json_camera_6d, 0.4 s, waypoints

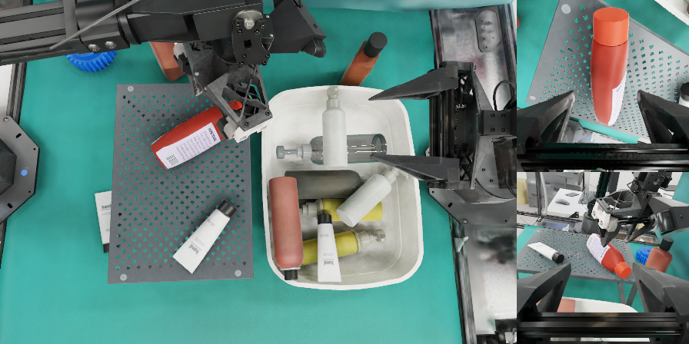R 155 -55 433, -100 -1 0, 1 -100 2, 65. L -64 -90 499, -25 30 92, 53 84 -13, 65. Camera 691, 5 -18 -98
{"right": {"position": [0.155, -0.055, 0.433], "rotation": [-0.002, -0.020, -1.000, 0.014, -1.000, 0.020], "gripper": 0.065}, "left": {"position": [-0.064, -0.090, 0.499], "rotation": [0.810, -0.458, 0.366, 0.531, 0.838, -0.127], "gripper": 0.065}}

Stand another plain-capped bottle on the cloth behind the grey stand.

{"right": {"position": [0.155, -0.055, 0.433], "rotation": [-0.002, -0.022, -1.000, 0.013, -1.000, 0.022], "gripper": 0.065}, "left": {"position": [-0.066, -0.082, 0.494], "rotation": [0.805, -0.452, 0.385, 0.529, 0.840, -0.118], "gripper": 0.065}}
